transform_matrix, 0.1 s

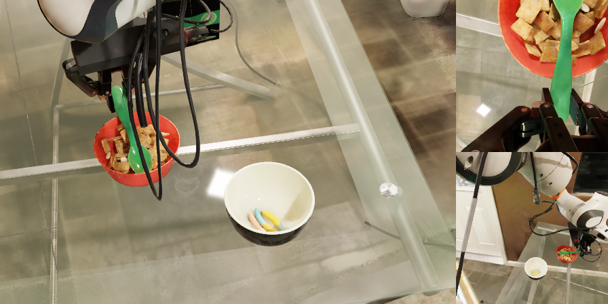R 645 -215 56, 0 0 -100, 76 65 0, 22. Camera 279 406 721, 21 -64 -74, -95 -31 0
matrix: -0.646 0.763 -0.001 0.645 0.763 0.646 0.001 -0.215 0.001 0.000 -1.000 0.056; gripper: 0.022

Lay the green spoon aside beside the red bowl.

matrix: -0.647 0.763 -0.006 0.645 0.763 0.647 0.005 -0.216 0.008 -0.001 -1.000 0.059; gripper: 0.000
